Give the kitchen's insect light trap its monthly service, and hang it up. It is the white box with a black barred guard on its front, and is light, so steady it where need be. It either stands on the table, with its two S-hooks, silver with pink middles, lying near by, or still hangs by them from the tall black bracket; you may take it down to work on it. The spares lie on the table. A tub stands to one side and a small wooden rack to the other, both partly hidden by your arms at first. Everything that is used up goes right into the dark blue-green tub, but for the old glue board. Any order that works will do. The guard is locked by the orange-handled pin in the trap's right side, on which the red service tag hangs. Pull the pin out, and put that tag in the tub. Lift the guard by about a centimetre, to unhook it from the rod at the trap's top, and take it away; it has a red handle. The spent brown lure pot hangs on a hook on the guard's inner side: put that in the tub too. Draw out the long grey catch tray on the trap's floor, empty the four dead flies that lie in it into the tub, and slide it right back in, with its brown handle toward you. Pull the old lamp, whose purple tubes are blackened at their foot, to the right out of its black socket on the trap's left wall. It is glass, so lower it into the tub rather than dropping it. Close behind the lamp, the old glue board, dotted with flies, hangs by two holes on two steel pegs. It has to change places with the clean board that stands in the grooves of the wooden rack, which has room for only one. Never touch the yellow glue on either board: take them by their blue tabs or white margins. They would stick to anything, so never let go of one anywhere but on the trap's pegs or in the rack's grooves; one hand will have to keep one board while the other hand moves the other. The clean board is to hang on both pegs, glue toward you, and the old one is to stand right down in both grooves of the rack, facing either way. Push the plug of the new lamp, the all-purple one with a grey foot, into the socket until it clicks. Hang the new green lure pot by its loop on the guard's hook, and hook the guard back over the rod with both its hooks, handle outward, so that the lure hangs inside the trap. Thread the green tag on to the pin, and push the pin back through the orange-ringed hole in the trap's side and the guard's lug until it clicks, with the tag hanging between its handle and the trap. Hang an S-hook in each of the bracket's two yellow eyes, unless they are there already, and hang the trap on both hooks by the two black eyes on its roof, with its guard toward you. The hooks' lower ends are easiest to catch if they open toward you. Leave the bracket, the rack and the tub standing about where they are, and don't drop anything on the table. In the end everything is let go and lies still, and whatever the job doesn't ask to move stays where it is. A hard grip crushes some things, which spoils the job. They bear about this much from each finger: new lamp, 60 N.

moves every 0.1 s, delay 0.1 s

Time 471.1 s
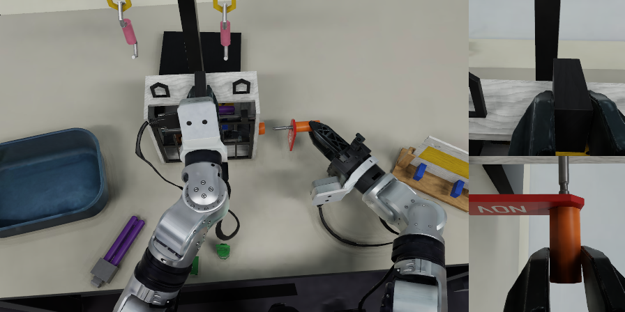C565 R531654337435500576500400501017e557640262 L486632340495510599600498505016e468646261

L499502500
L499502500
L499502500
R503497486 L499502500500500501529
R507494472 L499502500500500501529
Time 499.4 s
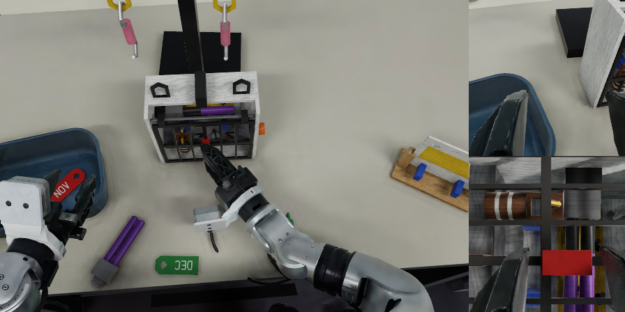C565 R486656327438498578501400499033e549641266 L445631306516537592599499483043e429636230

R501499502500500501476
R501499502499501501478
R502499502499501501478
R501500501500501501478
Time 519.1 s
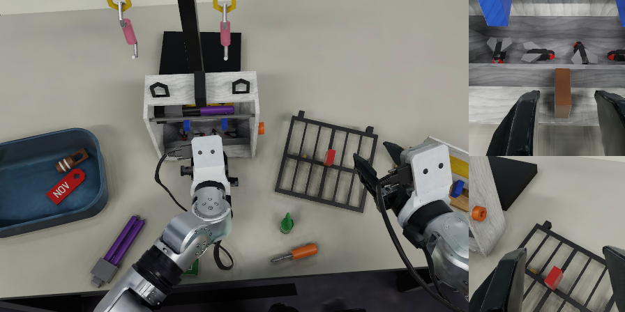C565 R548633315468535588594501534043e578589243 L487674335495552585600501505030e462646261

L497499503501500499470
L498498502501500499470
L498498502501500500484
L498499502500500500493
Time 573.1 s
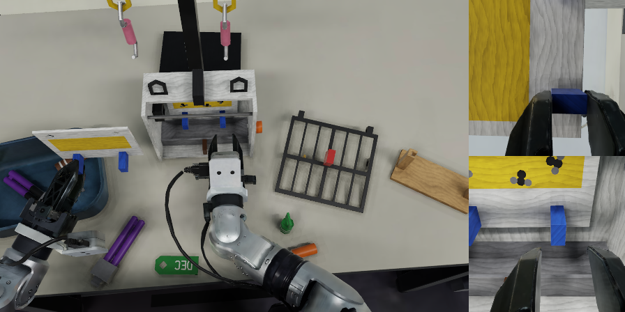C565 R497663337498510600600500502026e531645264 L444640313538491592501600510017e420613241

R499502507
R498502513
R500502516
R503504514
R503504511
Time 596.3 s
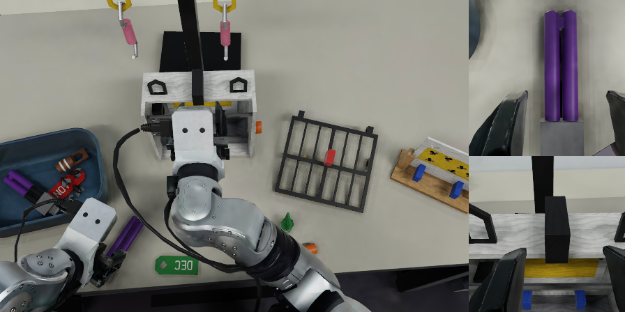C565 R489630332499521598600501501044e523639270 L451665289522589540587501450044e420615236

L496502497
L497501498
L497501499
L496501498
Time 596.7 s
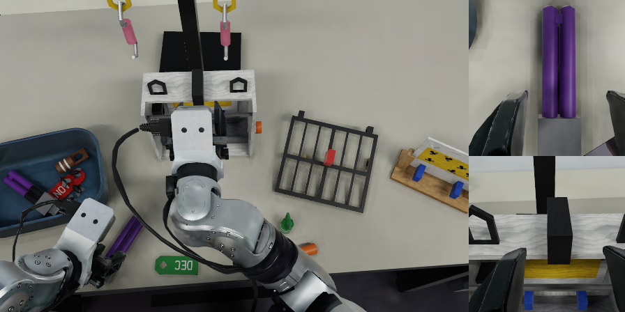C565 R489629332499522598600501501044e522639269 L451665289523589539587499451044e420615236

L497501499
hold
hold
hold
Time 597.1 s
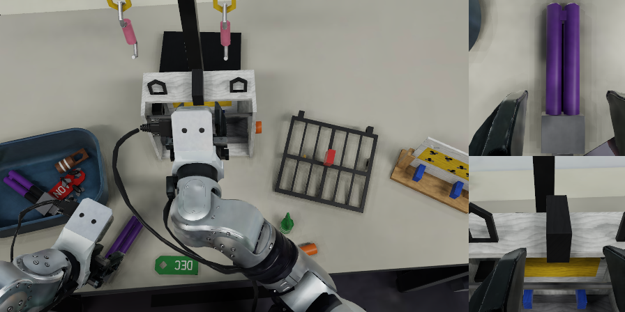C565 R489630332499522598600501501044e522639269 L450665289522590539587500451044e420615236

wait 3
R498503513 L502515504
R497506526 L505529508
R499506524 L504526508
R502505520 L502522504
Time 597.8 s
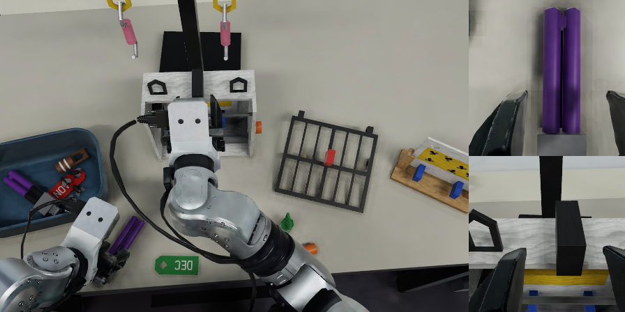C565 R487631337498522597600501502044e521638270 L451671291523589539588498452044e421619237

R502503518 L502519505
R502501514 L503513505
R504500507 L501506503
R503498503502501500460 L501501501500500501468
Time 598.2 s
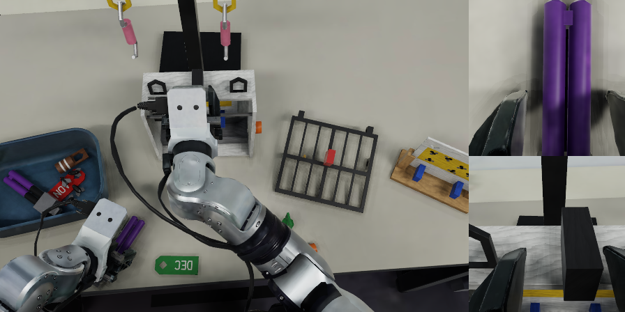C565 R486633341498523597600501502044e521636272 L452677292522590538588499452044e423624239

R503497502502501500460 L502500501500500500468
R503497502502501500471 L503501499499501500481
R500498501501500500486 L502501499500501500487
R500498501501500500486 L502501499500500500487
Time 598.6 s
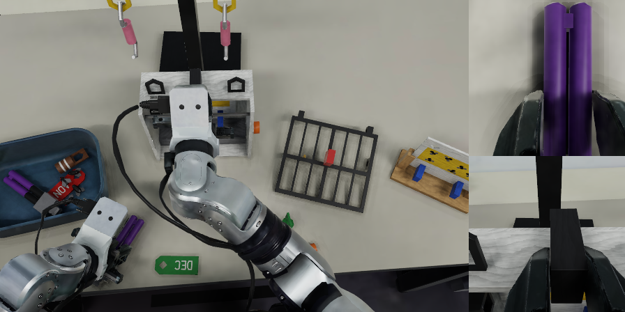C565 R487633342499522598600501501016e521636272 L452677293521590538588500452025e423624239

R500498501501500500486 L501500499500500500487
L502500499
L501501499
R500499501 L501485499
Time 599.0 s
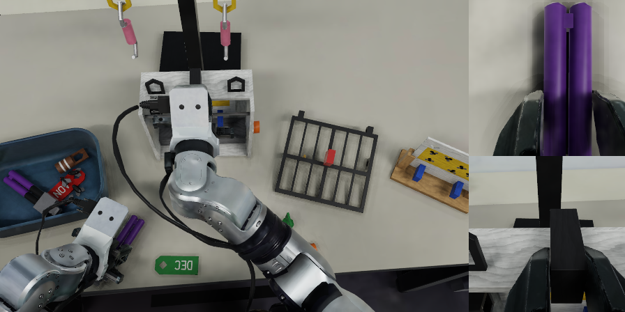C565 R487633342499522598600501501016e521636272 L452677293521590538588500452025e423624240

R500501501 L501470499
L502463501
L504470505508506501490
L506480506513510504490
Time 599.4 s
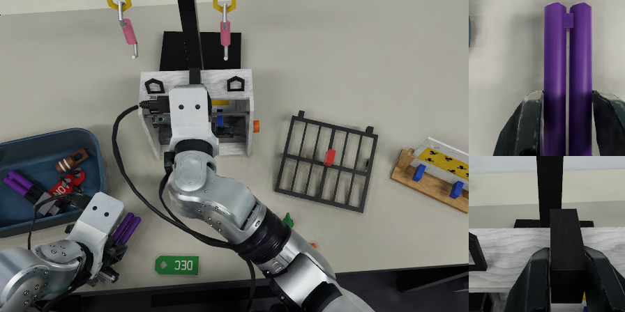C565 R487633342499521598600501501016e521636272 L452669292520590537587501451025e422620240

L506486509518513506490
L505487513520513507490
L505489512521513507490
L507489512522513507490
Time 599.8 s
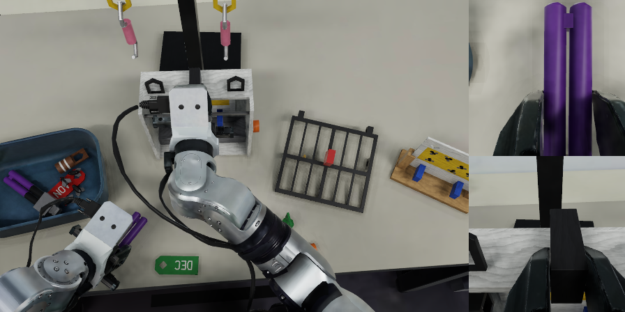C565 R487633342499521598600501501016e521636272 L455666292522585548579513440025e421618236

L507489511523513508490
L509489511523513508490
L510490509522512508490
L511490509523512507490
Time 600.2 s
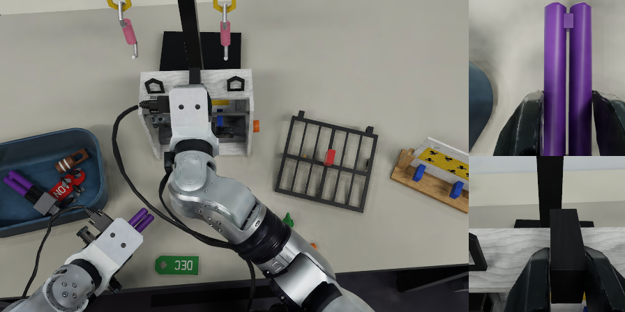C565 R487633342499521598600501501016e521636272 L457664294522574563568535435025e421618231

L512491508522511507490
L514491508522510508490
L514492508522509509490
L515492508522508509490
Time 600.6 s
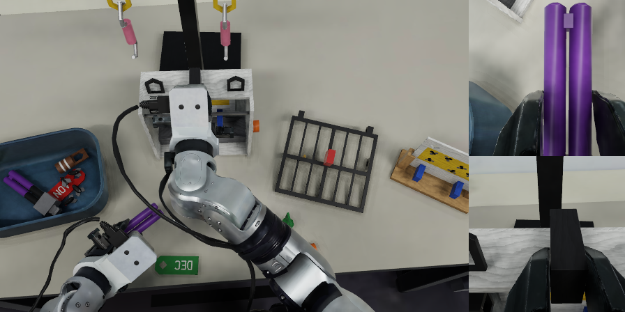C565 R487633342499521598600501501016e521636272 L460662296524559577556556440025e422620230

L517493509521508509490
L518493510521508510490
L520493512520508511490
L521493513520507512490
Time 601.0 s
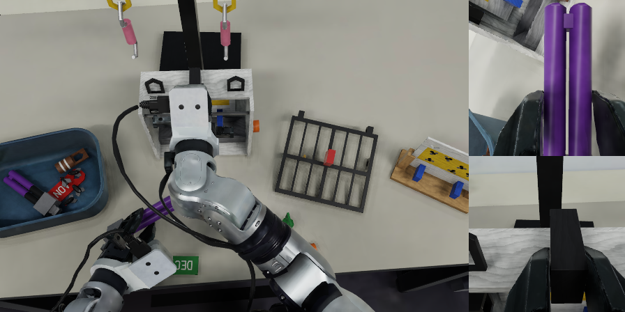C565 R487633342499521598600501501016e521636272 L466659300526541588544576452025e424626231

L523493515519507512490
L524493517519507513490
L525493520519507513490
L526493521519508514490
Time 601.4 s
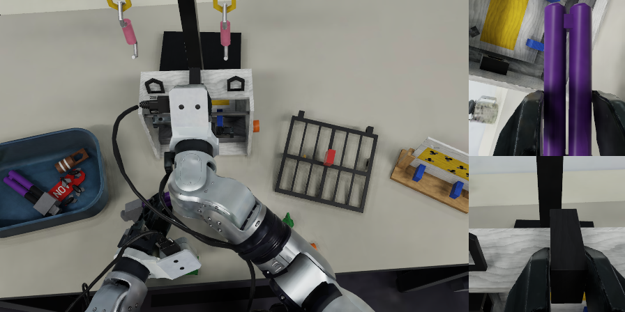C565 R487633342499521598600501501016e521636272 L474657307528524593529590468025e428634238

L527492524518508514490
L528492526517509514490
L520495517511506509490
L519496517510506509490
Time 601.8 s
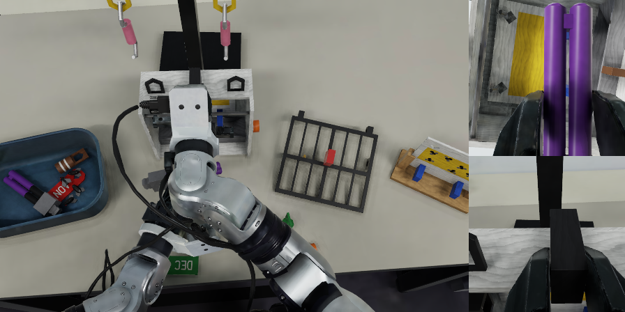C565 R487633342499521598600501501016e521636272 L483654316534510594513598485025e434639248

L522493523512507509490
L521491522512507508490
L513495522508505506490
L508495522505504504490
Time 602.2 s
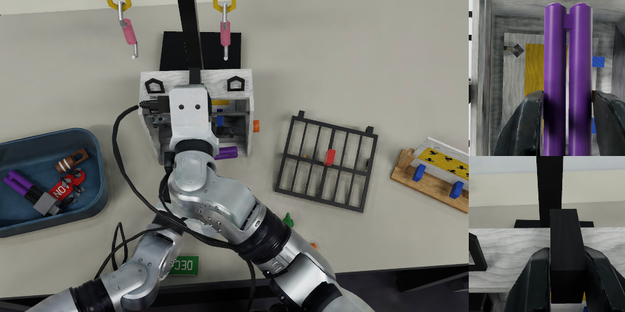C565 R487633342499521598600501501016e521636272 L489653324539503592502600495025e438639255

L508494523504503502490
L505496517503502501490
L503496514
L502495513
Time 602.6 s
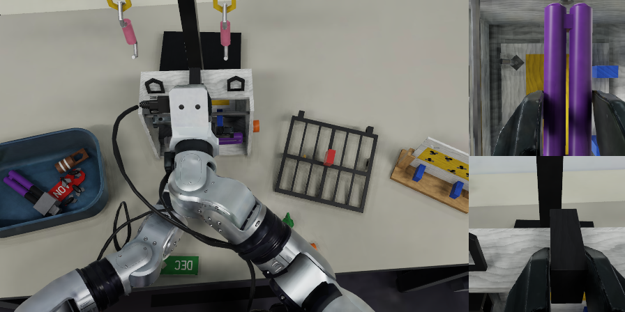C565 R487633342499521598600501501016e521636272 L491653330542502591498600499025e441639260

L503494513
L502493512
L501492511
L502491511
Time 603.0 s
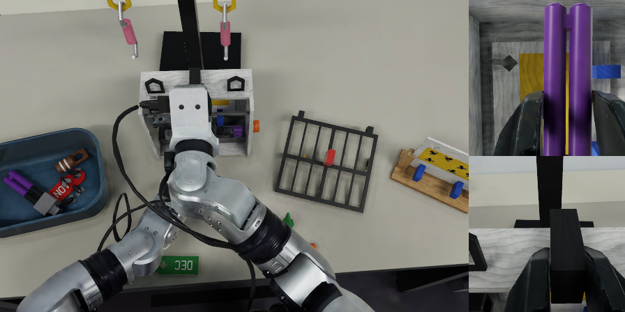C565 R487633342499521598600501501016e521636272 L491654334542502591497600499025e443638262

L502491511
L502491509
L501491506
L502491504
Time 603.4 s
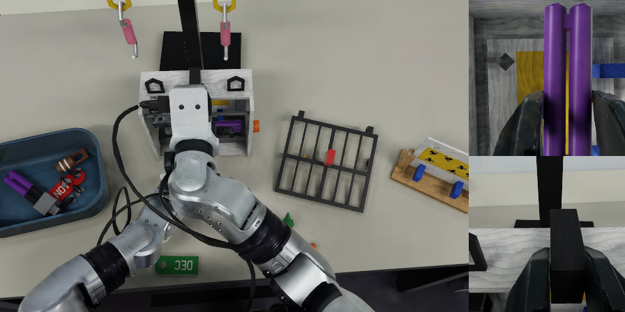C565 R487633342499521598600501501016e521636272 L491654336542502591497600499025e444638263

L502490504502500498490
L502490504
L502490503502501498490
L502493502
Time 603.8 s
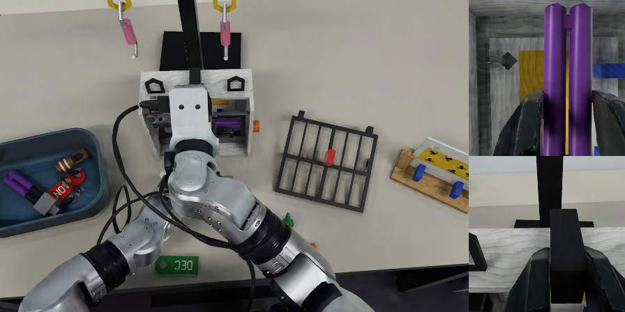C565 R487633342499521598600501501016e521636272 L491653337542502591498600499025e444637264

L502495501
L500497501
hold
hold
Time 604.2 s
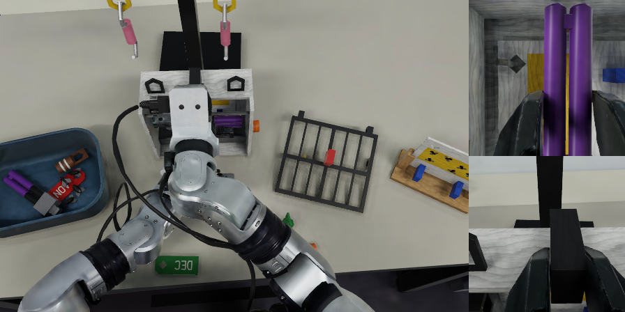C565 R487633342499521598600501501016e521636272 L492652337543500590499600500025e444637264

hold
L499499507
L499499514500502500490
L497501519
L497503518499503500490
L498504511
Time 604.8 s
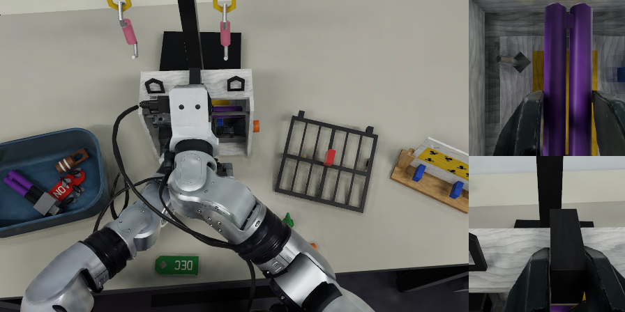C565 R487633342499521598600501501016e521636272 L491651342545499589499600501025e446635267

L498504505
L497503501
L496501500
L494501500
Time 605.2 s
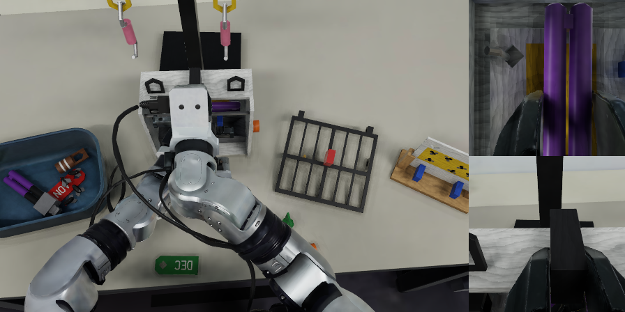C565 R487633342499521598600501501016e521636272 L491651344546500589499600501025e447635268

L492501501
R503501500500501500490 L490502501499499500490
R505501501 L487503503499497501490
R507501502500503499490 L485504504499496501490
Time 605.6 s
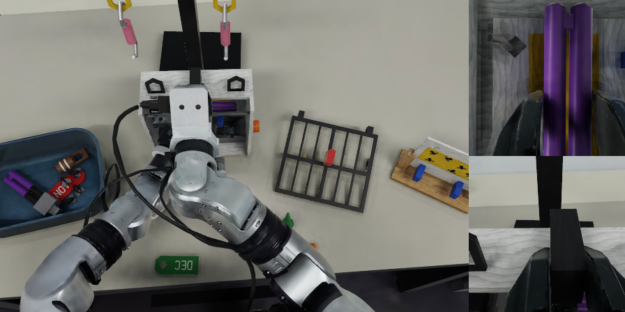C565 R487633342499521598600501501016e521636272 L489651344547500588499600501025e445634268

R508502502499503499490 L481505505499494502490
R510503503499504498490 L477505506499493502490
R511502504500504498490 L474506508499492503490
R513503504500505498490 L478505507499494503490
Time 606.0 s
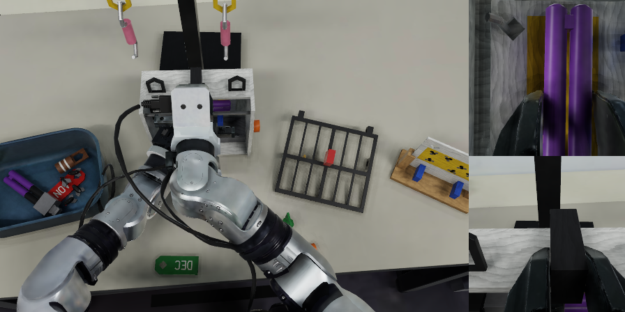C565 R487633342499521598600502501016e522636272 L487651344545500589499600501025e445634268

R515503504500506497490 L476506507499493503490
R514503504500506497490 L477506507499493503490
R514503504500505497490 L477506507499492503490
R507503502499503498490 L483505505499494503490
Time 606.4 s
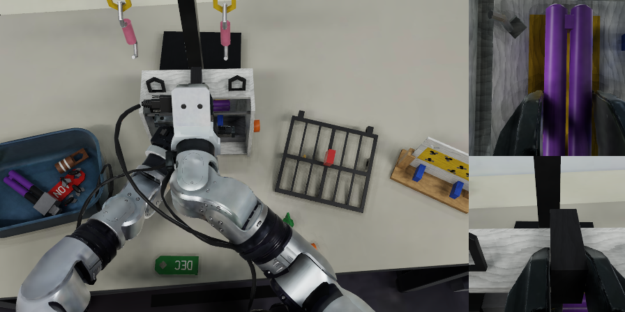C565 R487633342499521598600502501016e522636272 L486651344546499589500600501025e445634268

R501502500499501499490 L487504504499495502490
R498501499499499499490 L490504503499496502490
R496501499 L491504502499496502490
R497501499 L493504502499497502490
L496503501499498501490
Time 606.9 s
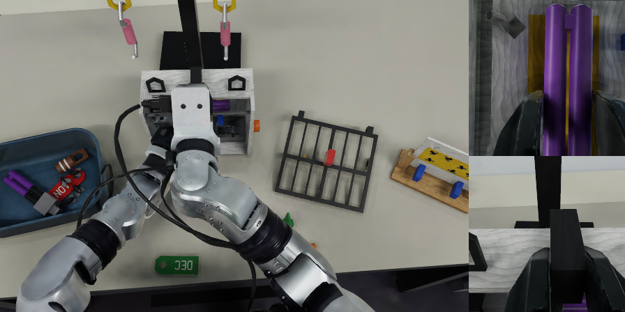C565 R487633342499521598600502501016e522636272 L486651344546500589499600501025e445634268

L498502500499499500490
L501502499499500500490
L503502498
L503502498500501500490
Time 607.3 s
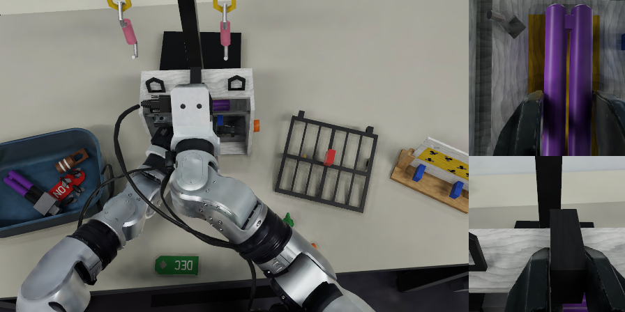C565 R487633342499521598600502501016e522636272 L486651344545500589499600500025e445634268

L503501498
L502501499
L502501499
L502501499
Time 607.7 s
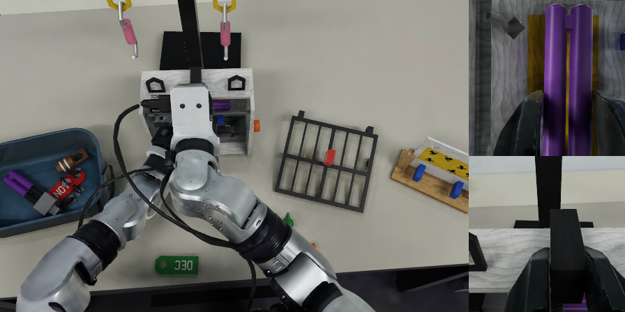C565 R487633342499521598600501501016e522636272 L486651344545500589499600500025e445634268

L502501499
hold
hold
hold
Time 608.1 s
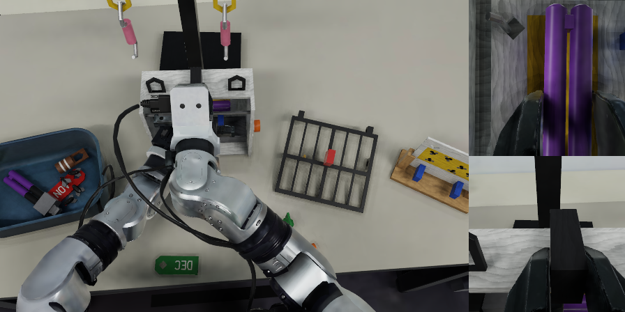C565 R487633342499521598600501501016e522636272 L487651344545500589499600500025e445634268

L501501500499501500517
L501501500499501500517
L500501500499500500512
L498502500
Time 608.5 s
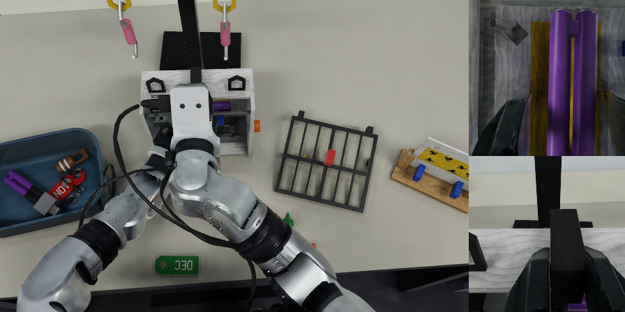C565 R487633342499521598600501501016e522636272 L487651344547499588500600501040e445634268

L498502500
L499502500
L498502500
R500500500500500501530 L491501487
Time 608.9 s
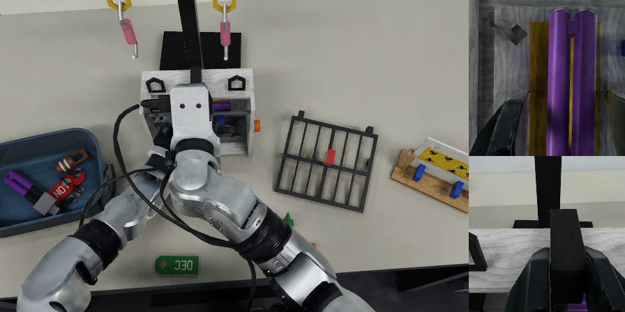C565 R487633342499521598600501501016e522636272 L487651344546500589500600500041e444634267

R500500500500500501530 L485501473
R499499500500499501522 L485497467
R498497500 L498494467498501497500
R498498500 L506495467494501495500
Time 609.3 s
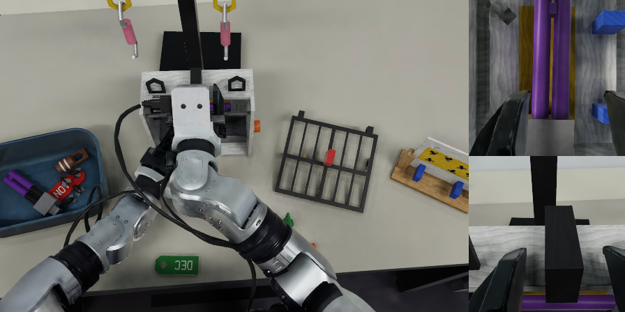C565 R488634342500522598600500500044e522636272 L482653335545503589499600497041e438634261

R499493485 L508495478495501496500
R500488471 L504494491499501497500
R499485462 L500495500
R509493469499492497500 L499498500
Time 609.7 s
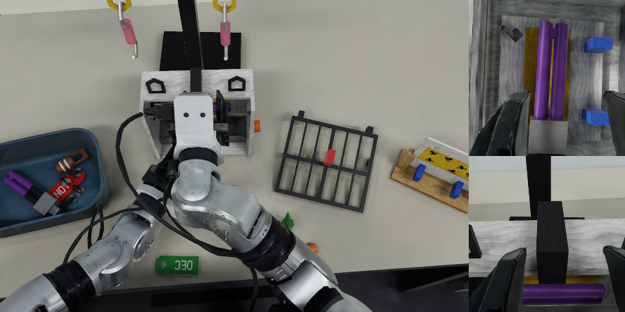C565 R489631337501522598600500499044e523638270 L484653328547506588503600492041e434634257

R521502477497486495500 L498498501
R522505485497486495500 L498498501
R523507489497485494500 L503501495494500497500
R527511491496484494500 L508504489488501495500
